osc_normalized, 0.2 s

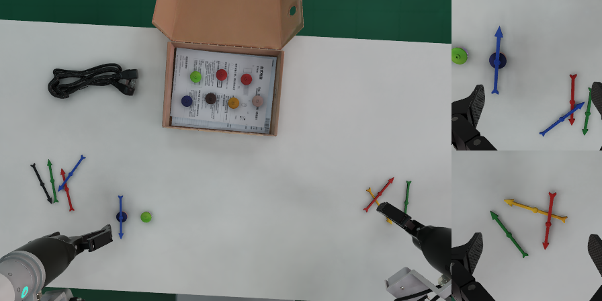R 396 -308 97, 0 0 -100, 60 80 0, 99. L 364 324 95, -4 -1 -100, -16 99 0, 99. Camera 589 40 835, -7 0 -100, 2 -100 0

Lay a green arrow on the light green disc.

[0.000, 0.000, 0.000, 0.000, 0.000, 0.000, -1.00, 0.050, 0.065, -0.028, 0.003, -0.025, -0.003, -0.22]
